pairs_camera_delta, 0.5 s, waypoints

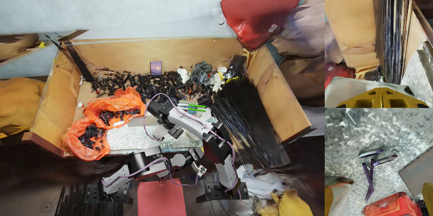R 46 112 959, 16 38 91, -72 -59 37, 83. L 216 225 923, 89 -36 29, -6 53 85, 0. Camera 972, 0 -51 -86

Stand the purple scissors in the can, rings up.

R: position x=+10 y=+35 z=+74 rotation rx=+0.2 ry=-0.3 rz=-0.1 grip=+1
